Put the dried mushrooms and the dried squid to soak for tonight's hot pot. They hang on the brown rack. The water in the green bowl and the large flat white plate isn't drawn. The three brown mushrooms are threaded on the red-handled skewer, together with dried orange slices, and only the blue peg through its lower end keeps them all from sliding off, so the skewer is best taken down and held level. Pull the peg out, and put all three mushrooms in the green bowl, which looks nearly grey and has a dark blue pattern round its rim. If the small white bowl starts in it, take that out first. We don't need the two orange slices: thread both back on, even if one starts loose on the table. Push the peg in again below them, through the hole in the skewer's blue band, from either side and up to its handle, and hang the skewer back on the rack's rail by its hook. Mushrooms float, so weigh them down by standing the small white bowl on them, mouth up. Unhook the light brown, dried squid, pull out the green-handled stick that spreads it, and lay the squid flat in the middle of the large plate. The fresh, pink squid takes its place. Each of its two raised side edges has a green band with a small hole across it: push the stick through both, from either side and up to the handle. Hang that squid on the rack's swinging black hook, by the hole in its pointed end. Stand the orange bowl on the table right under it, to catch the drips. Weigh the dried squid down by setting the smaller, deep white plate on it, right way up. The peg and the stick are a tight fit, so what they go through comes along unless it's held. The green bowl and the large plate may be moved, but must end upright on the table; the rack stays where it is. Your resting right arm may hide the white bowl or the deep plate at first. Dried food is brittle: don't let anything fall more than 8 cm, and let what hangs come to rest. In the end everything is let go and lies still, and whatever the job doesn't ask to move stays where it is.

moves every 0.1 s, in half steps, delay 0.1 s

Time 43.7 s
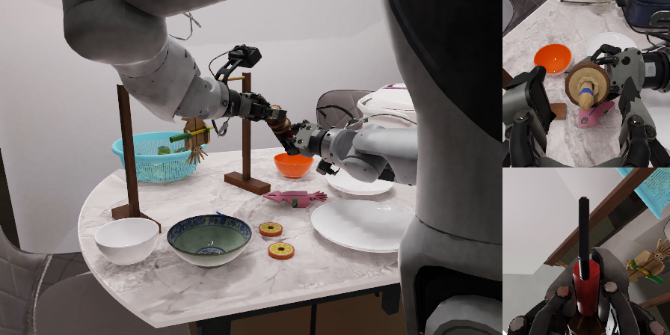C519 R518566493430500572447567448007e621551398 L515550476570526567569503427068e467498364

L500504500498500500466
L500502500500500500477
L500500500500500500490
L500500500500500500490
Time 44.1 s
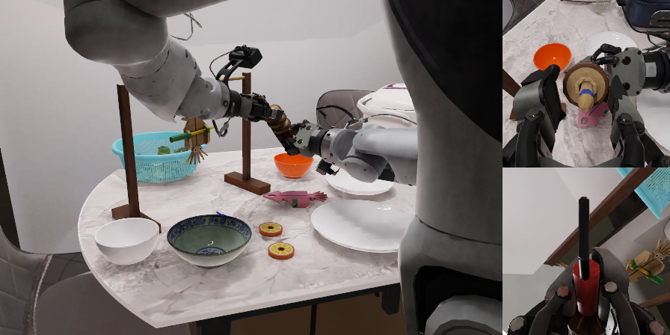C519 R518566493430500572447567448007e621551398 L515550477569526567569503428045e467498363

L500502500500500500490
L490486490
L479468478
L467452472
L467448470
L467446470
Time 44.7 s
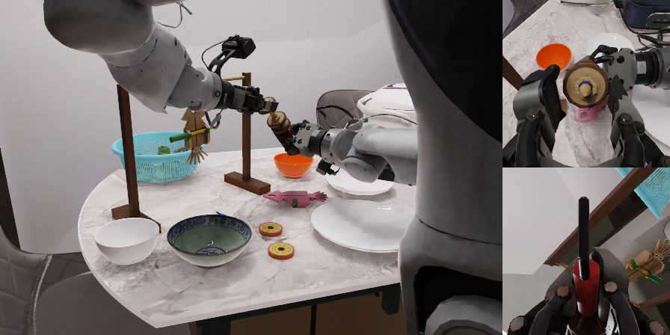C519 R518566492430500572447567448007e621551398 L511544472570526567569502427045e465495359

L467446468
L467464460499502504490
L469482451497504507490
L474510446496508509490
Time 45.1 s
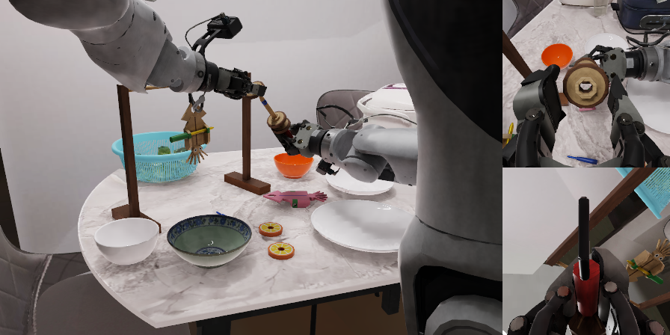C519 R518566492430500572447567448007e621551398 L505536465570528566568503427045e461489351

L478528445494510511490
L482538447493510514490
L485538448493510514490
L487540450493510514490
